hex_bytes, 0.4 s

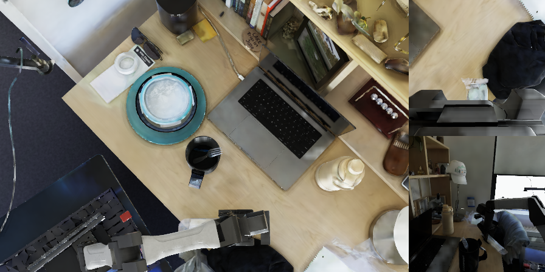R 60 1366 -50, 19 98 -2, 0 -2 -100, 48. Camera 1454, 0 99 16, 100 0 0

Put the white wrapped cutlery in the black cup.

80C8067CB7FE8427E8EB5
